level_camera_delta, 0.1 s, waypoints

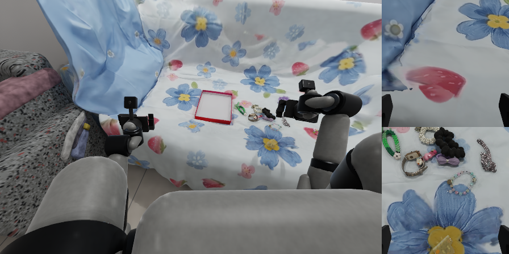R 413 397 462, 17 72 67, 97 0 -25, 89. L -217 436 477, -2 37 93, 100 0 2, 89. Base. Camera 617, 0 72 69, 100 -1 0

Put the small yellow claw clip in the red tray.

R499499500501500499499 L500500500500500500500 B515503505
